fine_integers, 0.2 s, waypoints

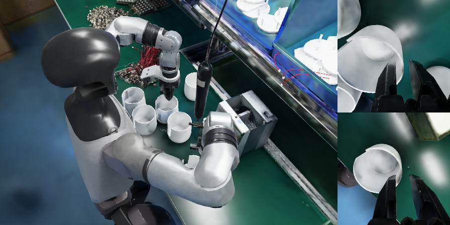R 212 -153 105, 8 11 -99, 82 -58 1, 17. L 254 139 67, 0 1 -100, 66 76 1, 16. Camera -65 -434 815, 30 54 -79, 87 -48 0
21196,-15338,10507,-27339,-14124,-1914,1729,25388,13856,6686,-10977,-29387,-178,1614

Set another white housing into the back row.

21179,-15362,10508,-27343,-14153,-1909,1767,25409,13786,6779,-10978,-29354,-120,1674
